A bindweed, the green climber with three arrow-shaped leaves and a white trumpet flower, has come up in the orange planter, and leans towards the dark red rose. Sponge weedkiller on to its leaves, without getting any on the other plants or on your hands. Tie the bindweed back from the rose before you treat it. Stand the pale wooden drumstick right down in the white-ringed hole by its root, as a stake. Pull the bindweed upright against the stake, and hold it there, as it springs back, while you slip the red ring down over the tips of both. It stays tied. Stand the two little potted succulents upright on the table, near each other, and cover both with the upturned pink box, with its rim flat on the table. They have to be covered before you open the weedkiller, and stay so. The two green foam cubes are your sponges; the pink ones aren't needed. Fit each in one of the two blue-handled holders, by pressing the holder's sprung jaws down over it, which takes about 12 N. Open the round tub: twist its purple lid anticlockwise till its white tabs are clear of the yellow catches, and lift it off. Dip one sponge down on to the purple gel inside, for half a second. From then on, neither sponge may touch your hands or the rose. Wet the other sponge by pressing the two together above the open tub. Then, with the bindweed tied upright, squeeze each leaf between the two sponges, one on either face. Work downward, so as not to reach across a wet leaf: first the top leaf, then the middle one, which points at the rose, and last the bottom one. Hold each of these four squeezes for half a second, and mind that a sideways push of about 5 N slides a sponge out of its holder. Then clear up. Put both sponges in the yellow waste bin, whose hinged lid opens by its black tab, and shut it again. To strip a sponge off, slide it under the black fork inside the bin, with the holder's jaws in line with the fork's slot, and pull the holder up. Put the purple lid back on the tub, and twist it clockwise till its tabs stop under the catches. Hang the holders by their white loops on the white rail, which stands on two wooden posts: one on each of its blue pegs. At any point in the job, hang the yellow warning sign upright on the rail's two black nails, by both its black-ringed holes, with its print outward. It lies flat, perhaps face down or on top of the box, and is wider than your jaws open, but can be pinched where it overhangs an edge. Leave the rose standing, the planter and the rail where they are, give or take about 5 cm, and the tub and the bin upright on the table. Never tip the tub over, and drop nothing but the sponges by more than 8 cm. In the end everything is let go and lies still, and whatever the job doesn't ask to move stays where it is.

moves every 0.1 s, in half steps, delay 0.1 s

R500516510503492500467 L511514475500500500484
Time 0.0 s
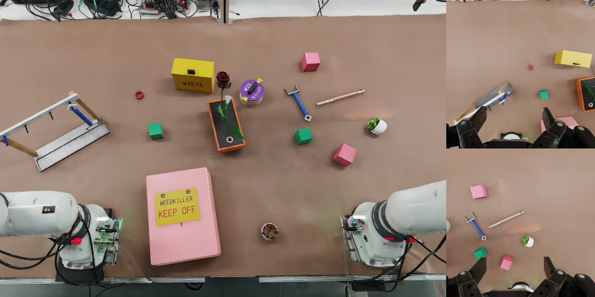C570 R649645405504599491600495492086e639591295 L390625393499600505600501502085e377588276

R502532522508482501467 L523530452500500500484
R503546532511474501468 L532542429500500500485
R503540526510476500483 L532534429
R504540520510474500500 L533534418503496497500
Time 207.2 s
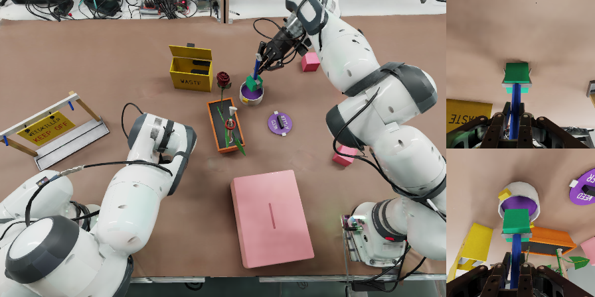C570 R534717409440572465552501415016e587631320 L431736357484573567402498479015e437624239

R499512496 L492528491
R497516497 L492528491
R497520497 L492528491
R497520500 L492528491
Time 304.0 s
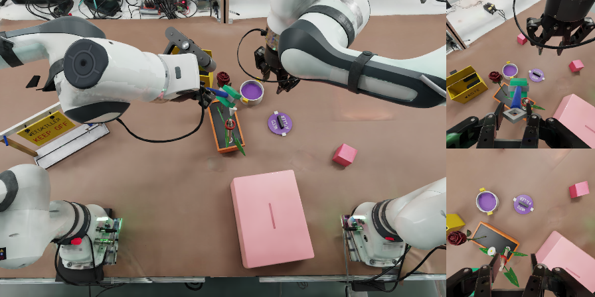C570 R537664357503600499573498431048e626589279 L490648344541582540572498430035e353591272

R542544538503474503500 L457474551492486512490
R543550537503474503500 L460476562492486512490
R542556538503470503500 L461484572490484513490
R544566541503466503500 L454488585487482516490
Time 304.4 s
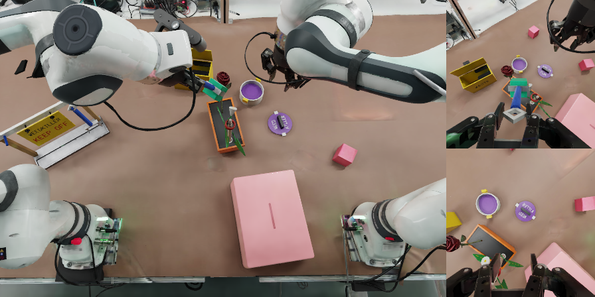C570 R543672363502600499581498441048e627589280 L482646350533587537577497437035e353591273

R538554533503472503500 L469490575492484512490
R535560533503472503500 L476494584493484514490
R531566531504470502500 L480498589491482515490
R534578534504466502500 L476502600488480517490
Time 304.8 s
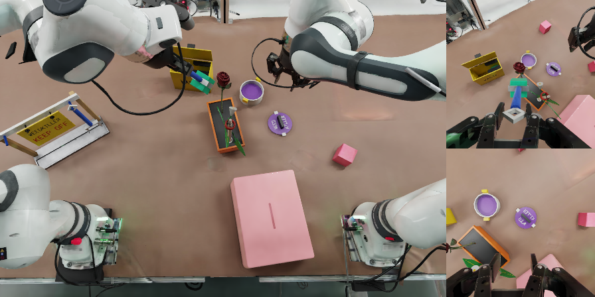C570 R550680367502600499588498453048e627589281 L474645359528590533582495443035e354591274

R527566530504472502500 L483500589493484516490
R527574530503470500500 L482504595493484516490
R525582531503468500500 L482508595491482518490
R525594534503464500500 L477510604488480520490
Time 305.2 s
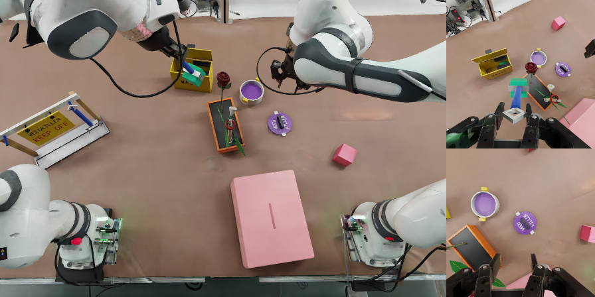C570 R554689370501600499594499465048e628589282 L469646369521594528587495451035e360589276

R519578529503472500500 L485506588493484516490
R516582526503472500500 L488512593493486516490
R515586524503468500500 L490520594493484516490
R516596523503464500500 L485526601490484516490
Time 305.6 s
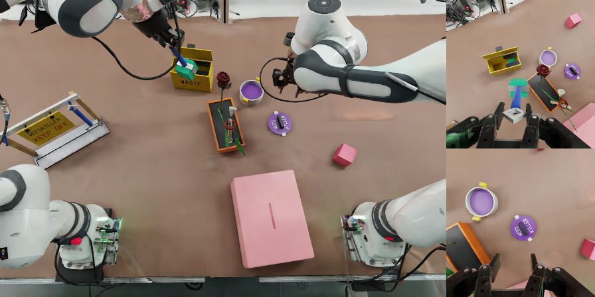C570 R558700372501600499598499478048e626590285 L465648379516596523591495458035e369589279

R514580520503472500500 L489520587494486515490
R511584517501472502500 L491526590494488515490
R510588515501470502500 L496534592493486514490
R511598514503466500500 L492542600490486513490
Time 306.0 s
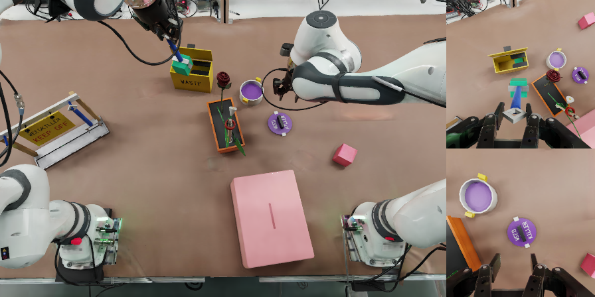C570 R560711373500600499600500492048e625591289 L462652389512598518594495465035e380589283

R510580512503474500500 L492536587494488515490
R508584509503474500500 L494542590494488515490
R505586506503472500500 L499546589494488515490
R504596505503468500500 L499554597491488515490
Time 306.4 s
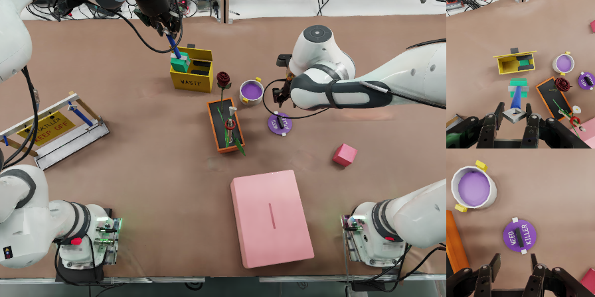C570 R561722372500600499600500504048e622593293 L460658398509599512596495472035e391592287

R503582503501472502500 L496546586493490514490
R501588504501476502500 L496552592491490515490
R501590504501476502500 L496554592491490515490
R501594504501476502500 L495558595490490513490
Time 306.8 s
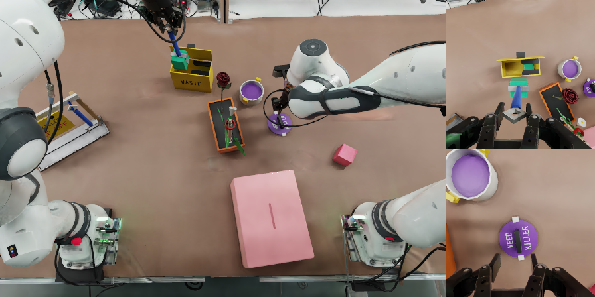C570 R562734371500600499599500516048e619595298 L459665407507600507598495479035e402597295

R500584503501480502500 L498552585493492514490
R498560504501486502500 L500556572495494512490
R495536507503490500500e497516531 L503556557496498511490
R495516509503492500500e502508519 L506552545498500510490
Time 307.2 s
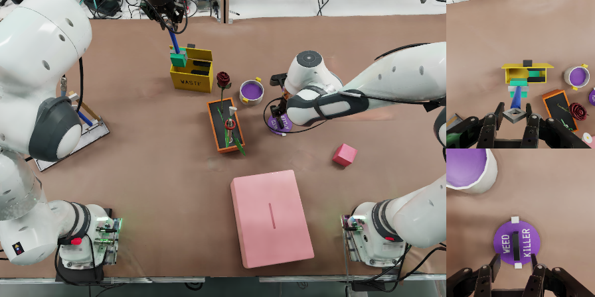C570 R563744371501600499597500523048e617598304 L458671417504600503599497484035e410604303

R494506508 L503548539496500508490
R492506509 L501542533498500507490
R491506508 L500536531498500507490
R491506508 L500534528498502507490
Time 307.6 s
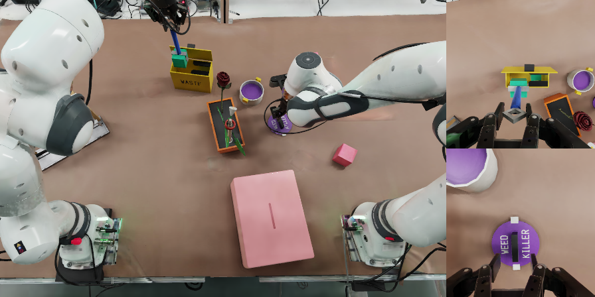C570 R563745371501600499597499525048e617599305 L458676420502600502599498486035e412608307

R491506508 L502532527499502506490
R491506508 L502534527
R492506506 L502534527
R494508505 L502530527
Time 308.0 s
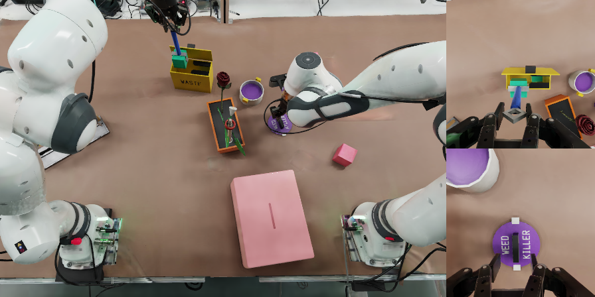C570 R563745371501600500597499526048e617599305 L458679421502600502599498486035e413609308

R495508504 L500526526
R497506503 L502522524
R497506503 L503520523
R497506503 L503518523
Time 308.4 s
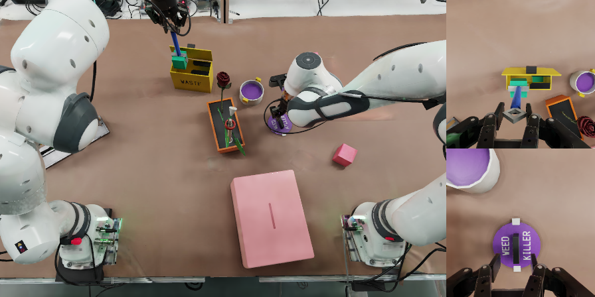C570 R563745372500600500597500526048e617599305 L458680421502600501599499486035e413610309

R497506503 L503518523
R497506503 L503520523
R497506503 L503520523
R497504503 L502520522
R497504503 L502520522
L501520523
L501520523
L502520522
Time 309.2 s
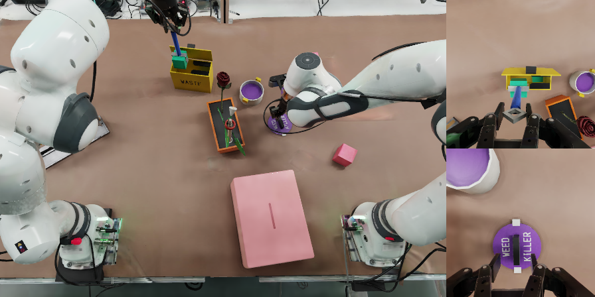C570 R562746372500600500597500526048e617599306 L458680421502600501599499486035e413610309

L503520523
L503520523
L502520522
L502520522
L501520523
L501520523
L501520523
L502520522
L502520522
L502518522
L502516519
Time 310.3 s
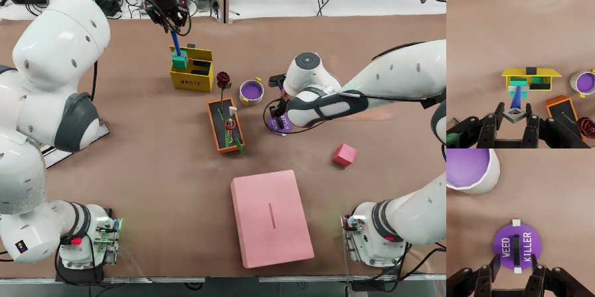C570 R562746372500600500597500526048e617599306 L458680422501600501599499486035e413611309

L503512516
L501512514
L501510514
L501510514
R500518500 L500522516
R500538500 L501532517
R500552500 L501542517
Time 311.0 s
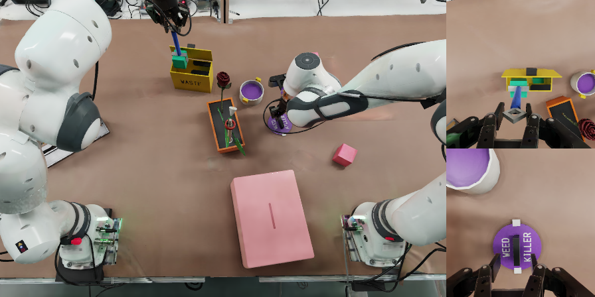C570 R562746372500600500597500526048e617600307 L458681423501600502599499485035e414611310

R500560500 L501550517
R501556502 L500558516
R501548504 L499562511
R502528506 L498566510
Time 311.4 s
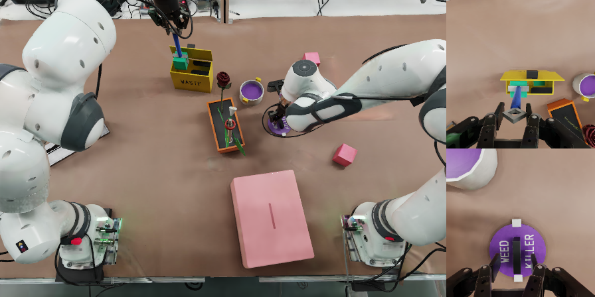C570 R562754371500600500597500526048e615603311 L458686424500600502599500485035e415613311

R501514507 L498568507
R502504506 L497552505
R502498506 L498550504
R504498505 L498546504
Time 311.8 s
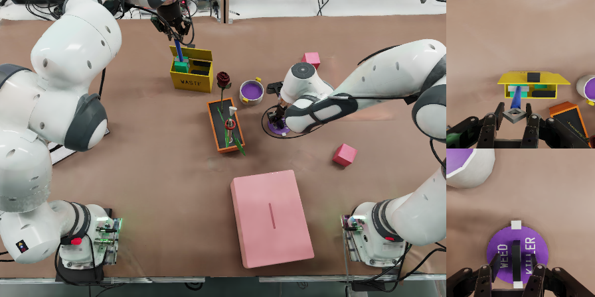C570 R562757371500600499597500526048e614605313 L458693425500600502599500485035e416614311

R504498505 L498544504
R505500503 L498538504
R505500503 L497536505
R504500502 L497534505
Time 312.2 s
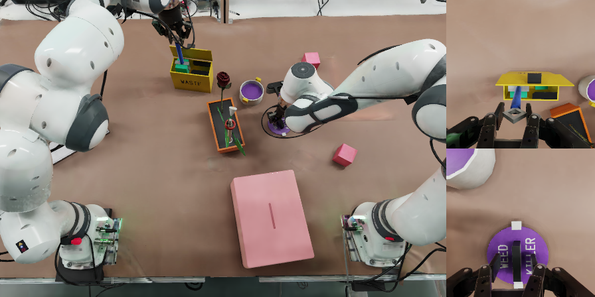C570 R562757371500600499597500526048e614605313 L458697424500600502599500486035e416614312

R504500502 L497536505
R504500502 L498536504
R504500502 L498538504
R504500502 L498534504
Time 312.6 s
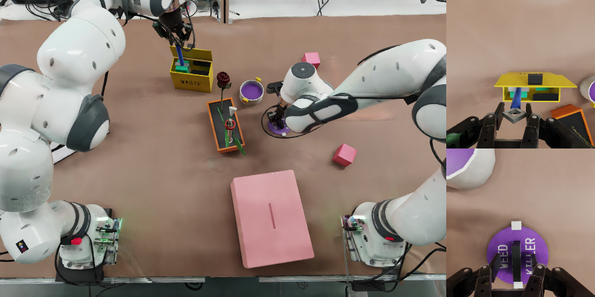C570 R562757372500600499597500526048e614605313 L458699425500600502599500486035e417615312

R504500502 L497528505
L497522505
L497518505
L498516504
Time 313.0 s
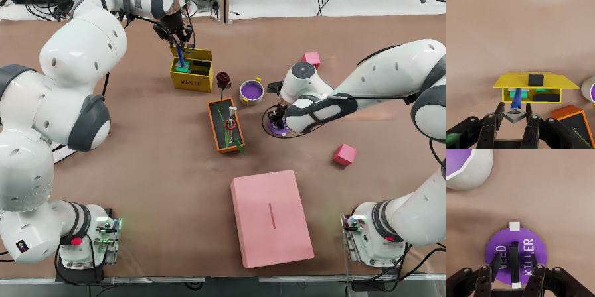C570 R562757372500600500597500526048e613605313 L458701425500600502599500486035e417615312

L498516504
L498516504
L498514504
L498512504
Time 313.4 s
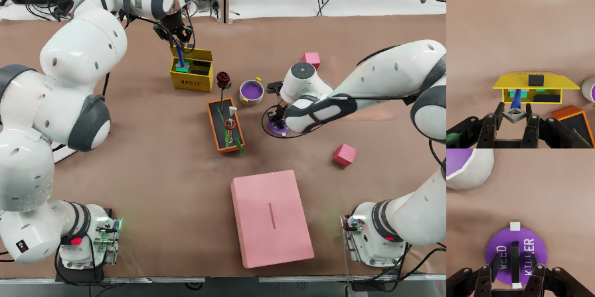C570 R562757372500600500597500526048e613605313 L458702425500600502599500485035e417615312

L500510503
L500506503
hold
hold
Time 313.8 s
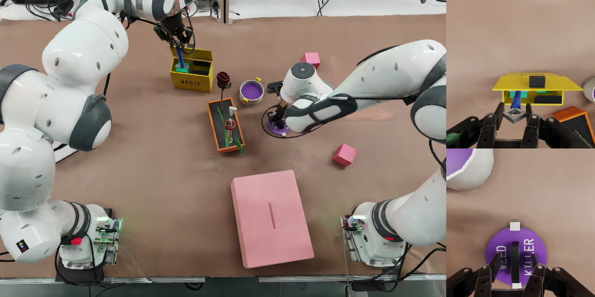C570 R562757372500600500597500526048e613605313 L458703425500600502599501485035e417616313

hold
hold
R502498499500502500460 L512498495497500500490
R502498499500502500460 L522496492
R502498499500500500460 L534496490
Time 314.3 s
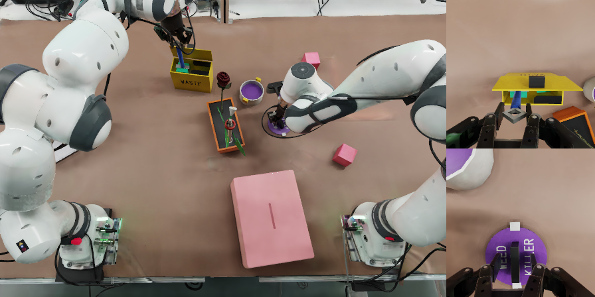C570 R562757372500600500597500525039e613605313 L458703425500600502599500485035e417616313

R502498499500500500468 L541494490
R502498499500500500483 L546496490
R502498499500500500488 L549496490
R502498499500500500488 L550498492498494504490
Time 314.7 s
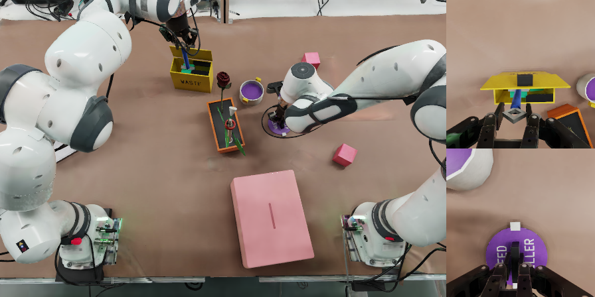C570 R562757372500600500597500525012e613605313 L464703423502600501598499482035e418617313

R502498499500500500488 L553498492499494506490
L553498492499494506490
L555498491499494506490
L548496492498494504490
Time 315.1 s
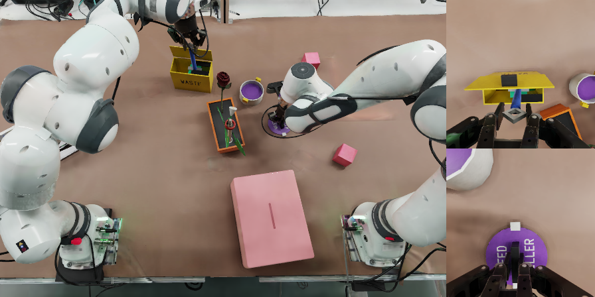C570 R562757372500600500597500525012e613605313 L471703422502600501598499482035e420619313

L542496494498494504490
L526496497498494504490
L514496499499492506490
L507482499500492503490
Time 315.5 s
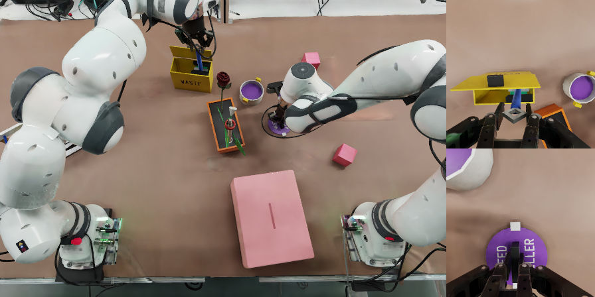C570 R562757372500600500597500525012e613605313 L477703421501600501598499482035e422621314

L503468497500492503490
L500454497498494504490
L497442497498494504490
L495434497498494504490
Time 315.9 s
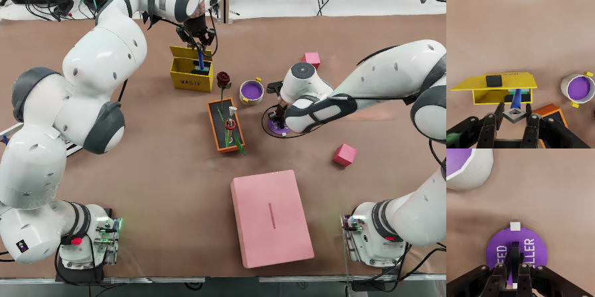C570 R562757372500600500597500525012e613605313 L478701422502600501598499482035e422622314

L495432497499492506490
L495430497501492504490
L496430498501492504490
L495434497501494504490
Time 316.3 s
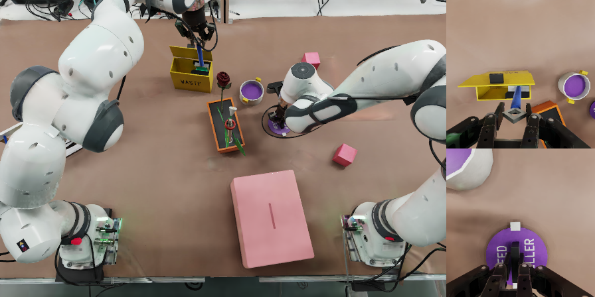C570 R562757372500600500597500525012e613604313 L478695422502600501598498482035e421622315

L492450496499494506490
L491460495499494506490
L491468495499492506490
L491470495499492506490
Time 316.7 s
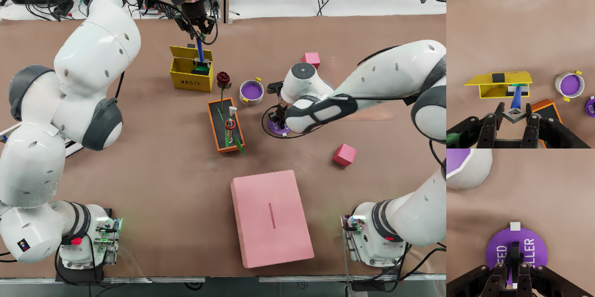C570 R563757372501600500597499525012e613604313 L479688422502600501598498482035e421622316

L491470492501492507490
L491470492501492507490
L491472492501494507490
L489476493501494507490
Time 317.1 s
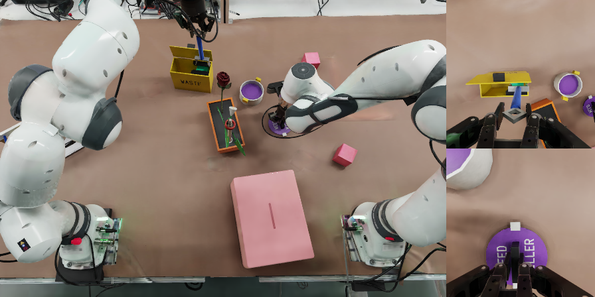C570 R563757372500600500597500525012e613604313 L479686422503600501598498482035e420622316

L486482493501494507490
L485484494499492508490
L485486494499492508490
L485486494499492508490
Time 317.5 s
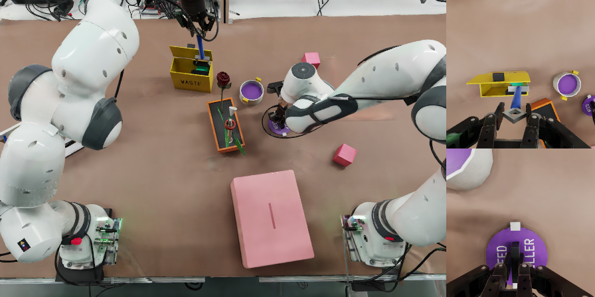C570 R562757372500600500597500525012e613604313 L479685422503600501598498482035e420622316

L486488496501492507490
L488490495501494507490
L488490495501494507490
L488490495501494507490
L488490495501494507490
L488490495501494507490
L489490496501494507490
